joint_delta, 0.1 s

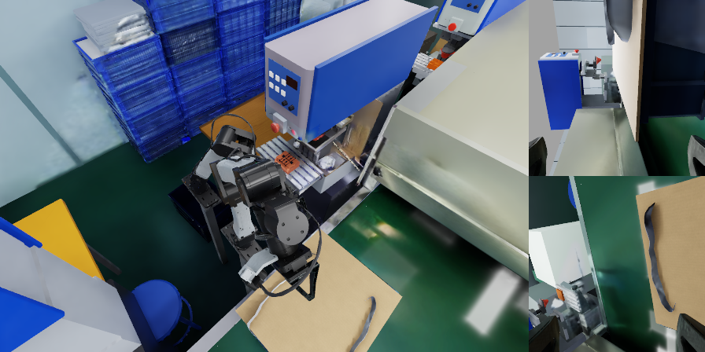R joints -101 85 127 -89 -2 88, -50 -463 580, -9 -68 -72, 11 72 -69, 73. L joints -51 121 41 74 40 92, 204 -267 261, -2 -100 -7, -2 7 -100, 89. Camera -205 -539 1164, 38 47 -80, 78 -63 0

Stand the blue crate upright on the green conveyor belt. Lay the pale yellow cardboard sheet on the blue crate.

R500500500500500500499 L499484489497499506501
